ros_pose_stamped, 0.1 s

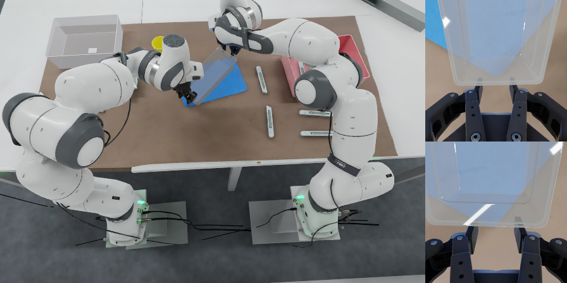R 670 -67 66, 2 0 -100, 66 75 1, 46. L 435 138 56, -2 2 -100, -67 -74 0, 45. Camera -156 20 1026, 37 0 -93, -4 -100 -2
right_pose: {position: {x: 0.6702, y: -0.0670, z: 0.0663}, orientation: {x: 0.352, y: 0.936, z: 0.005, w: 0.007}}
right_gripper: {position: 0.0455}
left_pose: {position: {x: 0.4351, y: 0.1379, z: 0.0557}, orientation: {x: -0.934, y: 0.357, z: 0.013, w: 0.005}}
left_gripper: {position: 0.0451}

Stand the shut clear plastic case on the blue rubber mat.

right_pose: {position: {x: 0.6674, y: -0.0620, z: 0.0554}, orientation: {x: 0.356, y: 0.935, z: -0.002, w: -0.003}}
right_gripper: {position: 0.0452}
left_pose: {position: {x: 0.4429, y: 0.1383, z: 0.0566}, orientation: {x: -0.935, y: 0.355, z: 0.004, w: -0.002}}
left_gripper: {position: 0.0450}
